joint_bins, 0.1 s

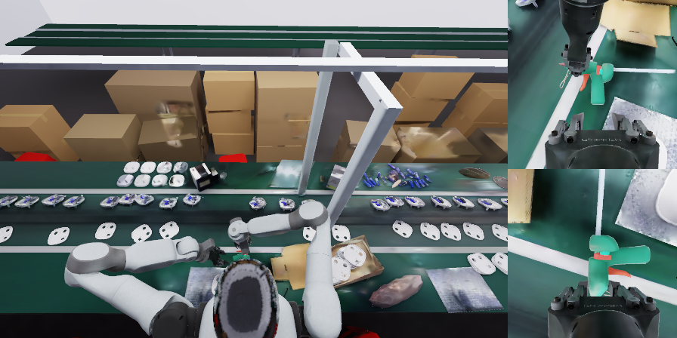R joints 26 82 -86 98 -17 14 -67, 402 31 89, 15 -4 -99, -29 95 -9, 32. L joints 129 24 -58 -127 -70 24 8, 326 122 121, 17 -50 -85, -94 -34 1, 46. Camera -93 -10 1314, 66 -1 -75, -1 -100 1

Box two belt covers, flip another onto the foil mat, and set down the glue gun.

128 128 128 128 128 128 128 0 128 128 128 128 128 128 128 116
